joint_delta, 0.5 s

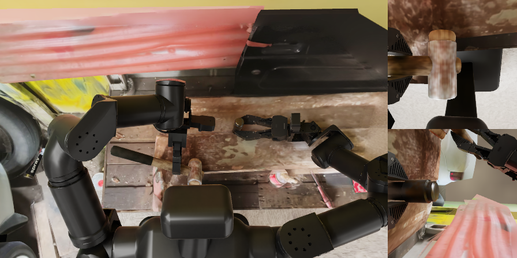R joints -85 -75 128 -95 -71 -40 51, 404 -174 220, 13 97 -20, 99 -13 1, 33. L joints 40 171 47 -108 92 48 -65, 246 50 272, -53 7 -84, -84 6 53, 31. Camera 11 1 1297, 34 -1 -94, -3 -100 0

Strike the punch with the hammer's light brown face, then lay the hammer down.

R502499504500503505499467 L498498504500503500498469
